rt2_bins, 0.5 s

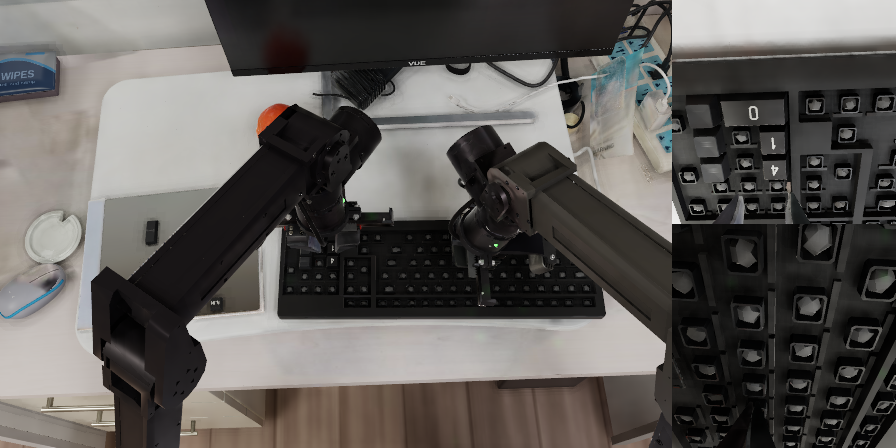R 317 -91 25, 0 24 -97, -100 2 0, 0. L 325 82 60, -7 2 -100, -2 -100 -1, 23. Camera 5 7 867, 40 7 -91, 0 -100 -8

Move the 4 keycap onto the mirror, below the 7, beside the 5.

0 128 128 128 128 128 128 255 127 127 119 128 128 128 189
